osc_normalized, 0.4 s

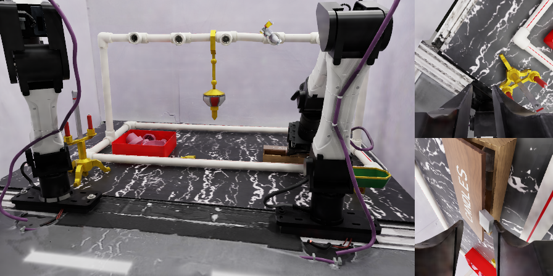R 332 -266 62, 66 -3 -75, -75 3 -66, 40. L 139 426 260, 44 35 -83, 61 -79 -1, 29. Camera -589 -155 383, 94 15 -31, 16 -99 0

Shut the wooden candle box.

[-0.010, 0.001, -0.072, -0.002, 0.000, 0.001, 0.14, 0.000, 0.000, 0.000, 0.000, 0.000, 0.000, 0.36]
